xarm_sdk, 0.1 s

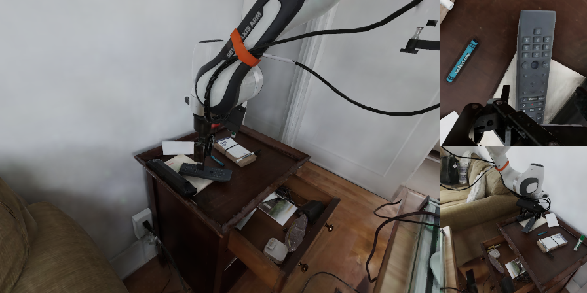R 611 87 330, -2 2 -100, -52 85 3, 76. Camera 217 459 732, 57 -63 -53, -71 -70 8
arm.set_servo_cartesian([611.4, 86.5, 329.8, 178.5, -0.1, -148.4])
arm.set_gripper_position(732)

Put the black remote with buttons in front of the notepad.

arm.set_servo_cartesian([610.0, 82.2, 335.7, 179.9, -0.4, -147.9])
arm.set_gripper_position(734)
